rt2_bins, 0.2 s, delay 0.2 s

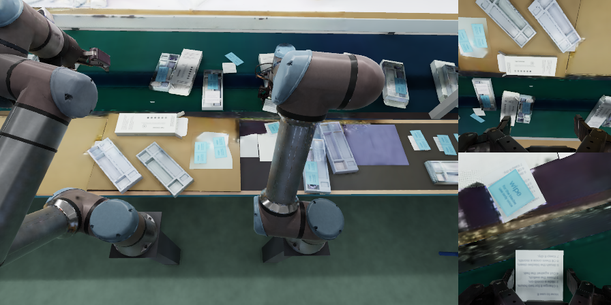R 602 -241 11, 0 0 -100, 29 96 0, 77. L 375 367 436, 50 0 -86, -2 100 -1, 88. Camera -175 -5 930, 49 -3 -87, -1 -100 2

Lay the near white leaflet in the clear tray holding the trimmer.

0 128 128 128 128 128 128 31 128 128 128 128 128 128 0
